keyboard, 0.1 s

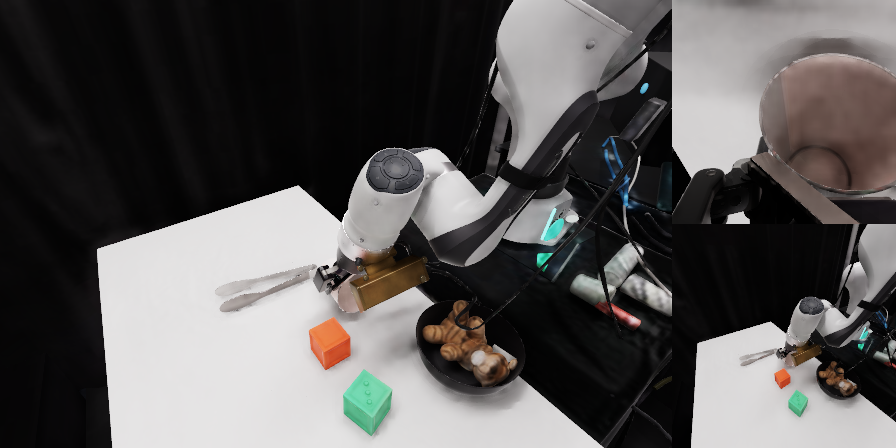R 4 501 508, -20 91 37, -87 1 -50, 77. Camera 556, -2 57 82, 100 3 0

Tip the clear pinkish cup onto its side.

> f3 w1 i1 x41
